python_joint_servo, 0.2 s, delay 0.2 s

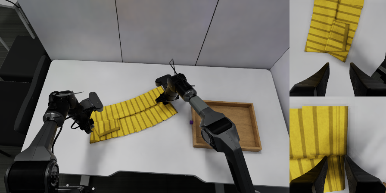R joints 33 147 -127 -1 66 1, 465 -28 20, 14 9 -99, 51 -86 -1, 32. L joints 4 83 -56 -10 62 65, 274 294 148, 9 -14 -99, -82 -57 1, 38. Camera -50 50 960, 49 3 -87, 7 -100 0
right.servo_j([0.573, 2.558, -2.212, -0.017, 1.151, 0.012])
right.gripper.move(0.032)
left.servo_j([0.073, 1.455, -0.983, -0.179, 1.074, 1.137])
left.gripper.move(0.038)

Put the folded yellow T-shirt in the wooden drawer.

right.servo_j([0.555, 2.500, -2.155, -0.016, 1.108, -0.006])
right.gripper.move(0.033)
left.gripper.move(0.039)
